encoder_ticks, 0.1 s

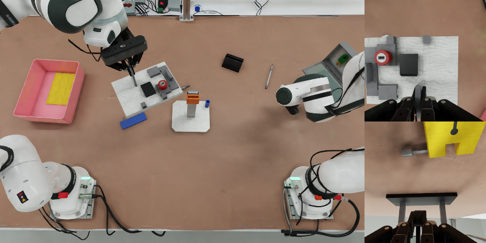R joints 9 8 1 -154 -94 128 -21, 422 -619 83, 37 -73 -58, 89 45 0, 15. L joints -57 -16 13 -116 -5 97 110, 324 204 410, -15 -8 -98, -45 89 0, 8. Camera -96 30 1036, 36 0 -93, 0 -100 0
2146,2141,2061,292,984,3501,1806,15,1404,1868,2196,733,1989,3147,3305,8

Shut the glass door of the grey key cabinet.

2150,2053,2064,265,1039,3501,1729,0,1404,1867,2196,730,1988,3149,3305,0
